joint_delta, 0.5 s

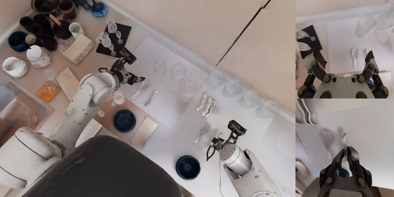R joints 20 -35 -43 -106 38 35 22, 423 -254 38, 29 12 -95, -3 -99 -14, 8. L joints 89 -84 -94 -126 79 -7 -64, 458 258 150, 80 -8 -60, -13 -99 -3, 121. Camera 202 -4 955, 21 15 -97, 59 -81 0

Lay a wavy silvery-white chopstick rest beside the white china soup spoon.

R480490501512503491487492
